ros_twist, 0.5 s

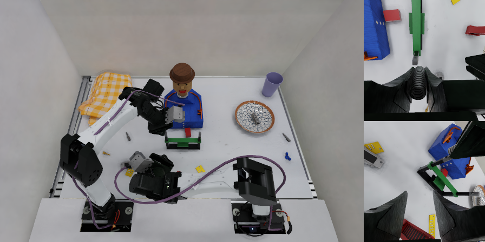R 173 91 133, 86 27 -43, 49 -65 58, 46. L 287 80 167, -1 -51 -86, -100 -2 3, 19. Camera -139 -17 935, 53 2 -85, 1 -100 -2

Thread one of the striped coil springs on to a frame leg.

right_twist: {linear: {x: -0.001, y: 0.000, z: -0.001}, angular: {x: 0.00, y: 0.00, z: 0.00}}
right_gripper: {position: 0.047}
left_twist: {linear: {x: 0.000, y: -0.001, z: -0.001}, angular: {x: -0.01, y: 0.01, z: 0.00}}
left_gripper: {position: 0.000}
